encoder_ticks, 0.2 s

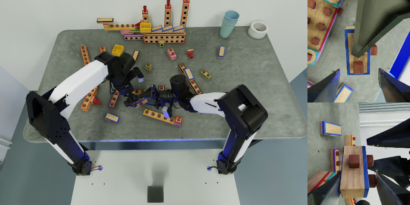R joints 36 101 45 34 -50 -105, 274 52 125, 3 97 -25, 7 25 97, 43. L joints -33 98 86 -74 13 30, 256 93 138, -8 -24 -97, -89 -43 18, 52. Camera -125 -9 823, 48 1 -88, -1 -100 -1
2454,3201,2563,2439,1474,848,43,1670,3159,3029,1209,2194,2393,52

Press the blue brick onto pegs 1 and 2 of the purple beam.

2454,3201,2563,2439,1474,848,0,1665,3150,3007,1235,2191,2378,52
